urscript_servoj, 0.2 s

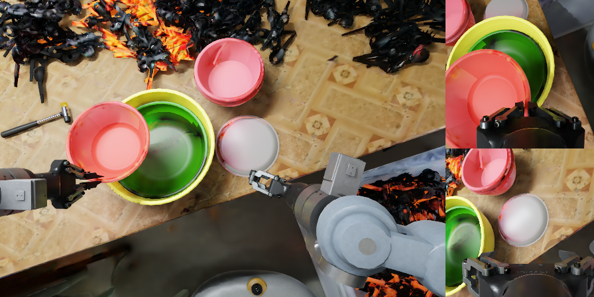R joints 13 45 -57 120 147 5 66, 440 -29 180, 38 28 -88, -21 -90 -38, 102. L joints 30 -10 3 -105 -8 16 68, 439 343 187, 25 -29 -93, -97 -2 -25, 7. Camera 328 25 865, 25 7 -96, 1 -100 -7
servoj([0.2266, 0.7785, -0.9907, 2.0955, 2.5716, 0.0897, 1.1573]) # right
rq_move(2) # right
servoj([0.5288, -0.1712, 0.0559, -1.8305, -0.1434, 0.2840, 1.1833]) # left
rq_move(237) # left

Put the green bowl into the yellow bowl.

servoj([0.2159, 0.7751, -0.9789, 2.1002, 2.5672, 0.0837, 1.1580]) # right
rq_move(1) # right
servoj([0.4886, -0.2374, 0.0676, -1.8478, -0.0952, 0.3225, 1.2214]) # left
rq_move(255) # left
